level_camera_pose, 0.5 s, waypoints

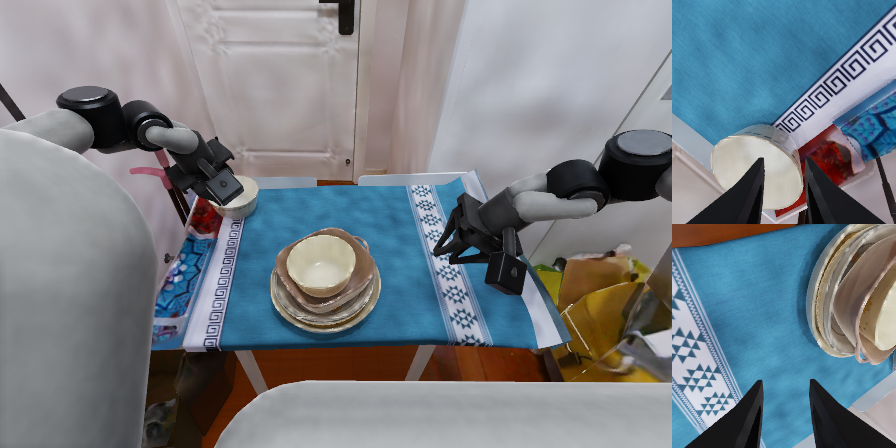R 176 412 330, -49 87 8, -86 -50 12, 29. L -215 417 475, 17 97 16, -71 24 -66, 25. Base. Camera 547, 0 72 69, 100 0 0
R544603333451587508414450512029 L446604369517597516429524434025 B500500500

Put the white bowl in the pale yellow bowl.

R544603333451587507414450512030 L434603381512597522453525416028
